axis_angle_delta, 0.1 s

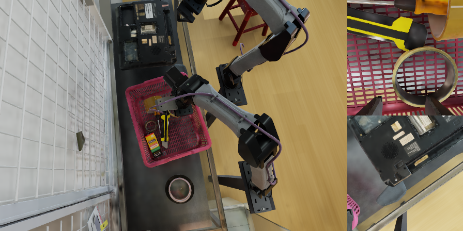R 193 -426 310, 39 -28 -88, -59 -81 -1, 89. L 269 -124 102, 20 -3 -98, 7 -100 4, 32. Camera 324 130 928, -4 -27 -96, -99 16 0

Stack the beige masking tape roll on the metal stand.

right position: 0.0 0.0 0.0; rotation: 0.62 0.46 0.63 0.1; gripper: 9.0
left position: -0.3 0.6 0.0; rotation: 0.96 -0.19 0.18 2.6; gripper: 3.2
